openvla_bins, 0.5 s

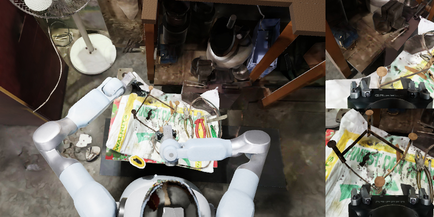R 12 119 1269, -7 -19 98, 99 -10 5, 64. L -96 -115 1352, 46 -6 89, 61 75 -26, 65. Camera 1432, 1 -33 -94

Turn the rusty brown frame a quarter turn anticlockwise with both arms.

120 131 129 126 129 128 157 131 124 134 126 128 130 156
